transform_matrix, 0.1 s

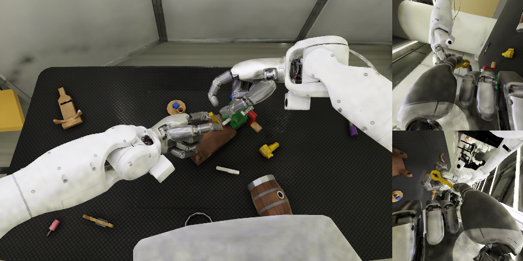R 475 4 270, -57 64 -51, -82 -44 36, 23, tips -39 -81 197, -36 -108 196, -18 -77 99, 1 -78 93, 19 -85 82. L 455 2 217, -7 -99 7, 58 -10 -81, 22, tips -45 83 195, -44 113 196, -21 74 101, -1 77 95, 18 83 84. Camera 176 52 786, 42 0 -91, 1 -100 0
right matrix: -0.011 -0.818 -0.575 0.475 -0.623 -0.444 0.644 0.004 -0.782 0.365 -0.505 0.270; gripper: 0.023; thumb: -0.039 -0.081 0.197; index: -0.036 -0.108 0.196; middle: -0.018 -0.077 0.099; ring: 0.001 -0.078 0.093; little: 0.019 -0.085 0.082
left matrix: -0.809 0.583 -0.074 0.455 0.017 -0.102 -0.995 0.002 -0.587 -0.806 0.072 0.217; gripper: 0.022; thumb: -0.045 0.083 0.195; index: -0.044 0.113 0.196; middle: -0.021 0.074 0.101; ring: -0.001 0.077 0.095; little: 0.018 0.083 0.084

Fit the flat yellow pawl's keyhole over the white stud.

right matrix: -0.016 -0.822 -0.570 0.472 -0.623 -0.437 0.648 0.006 -0.782 0.365 -0.505 0.268; gripper: 0.025; thumb: -0.039 -0.082 0.197
left matrix: -0.808 0.584 -0.074 0.455 0.018 -0.101 -0.995 0.002 -0.589 -0.805 0.071 0.217; gripper: 0.000; index: -0.045 0.114 0.197
